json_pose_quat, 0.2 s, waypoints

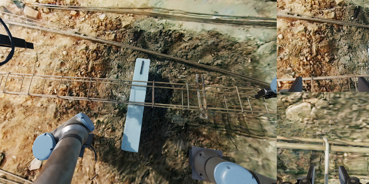R 383 -622 81, 0 0 -100, 11 -99 0, 42. L 373 452 372, 49 -1 -87, -1 -100 0, 87. Camera 142 -47 689, 30 11 -95, 14 -99 -7
{"right": {"position": [0.383, -0.622, 0.081], "rotation": [0.001, 0.999, 0.054, -0.002], "gripper": 0.042}, "left": {"position": [0.373, 0.452, 0.372], "rotation": [0.003, 0.968, -0.004, 0.251], "gripper": 0.087}}

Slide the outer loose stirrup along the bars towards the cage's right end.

{"right": {"position": [0.382, -0.622, 0.081]}}
